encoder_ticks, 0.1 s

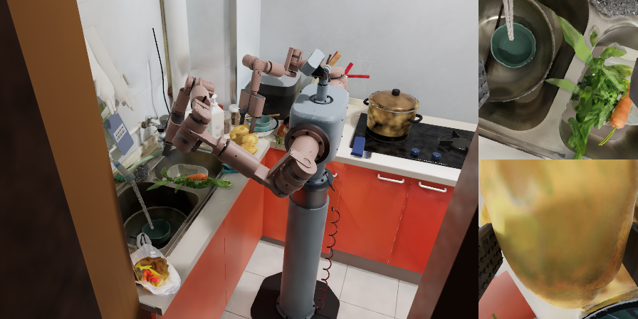R joints -17 50 34 -104 84 102 -2, 408 -283 316, 10 21 -97, 88 -48 -1, 71. L joints -34 80 21 -79 -105 75 -91, 576 206 456, 38 2 -92, 41 -90 15, 81. Camera -250 1457 1394, 31 -77 -56, -93 -37 0
1859,2618,2437,863,3002,3207,2025,71,1666,2959,2286,1149,859,2901,1014,81

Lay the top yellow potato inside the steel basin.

1904,2724,2436,919,2986,3234,2069,50,1673,3035,2284,1241,780,2949,915,82
